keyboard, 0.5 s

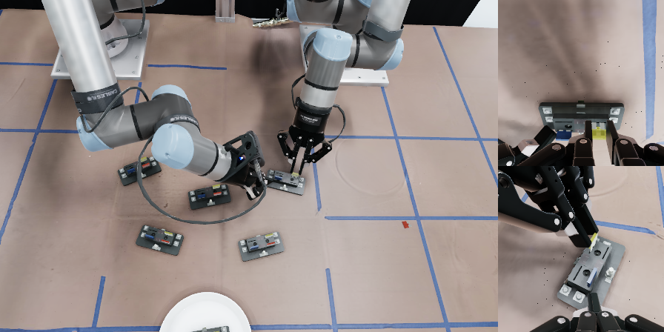R 90 778 409, 67 73 16, 23 0 -97, 0. L 162 756 435, -12 87 -48, 97 0 -24, 16. Camera 798, 5 86 50, 100 -6 0

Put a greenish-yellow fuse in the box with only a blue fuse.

L> f4 s1 x16
